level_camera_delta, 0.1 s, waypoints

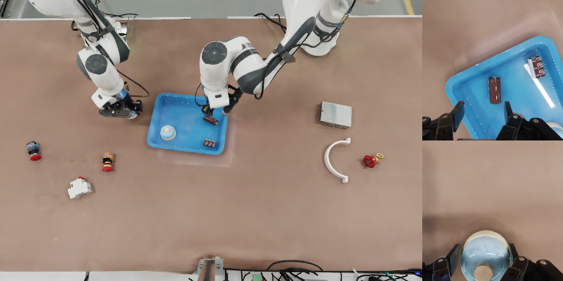R -377 1021 497, 0 100 0, -100 0 4, 65. L -1 912 462, 0 100 2, -53 2 -85, 56. Camera 1044, -1 94 33, 100 1 0

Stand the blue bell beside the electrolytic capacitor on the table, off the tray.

R502511499500500500460 L483524494498499500499
